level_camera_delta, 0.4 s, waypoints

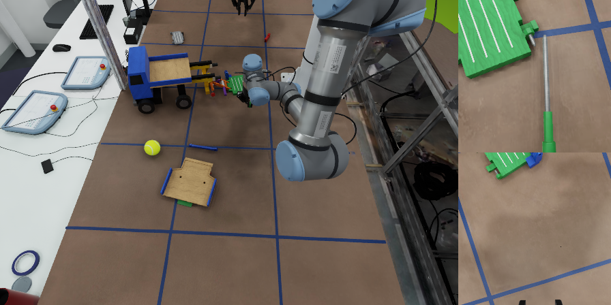R 72 757 1459, 0 100 0, -94 0 35, 32. L 103 952 959, 4 97 23, 98 0 -19, 13. Camera 998, 0 82 57, 100 0 0

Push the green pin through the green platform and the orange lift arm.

L443528463503462500488
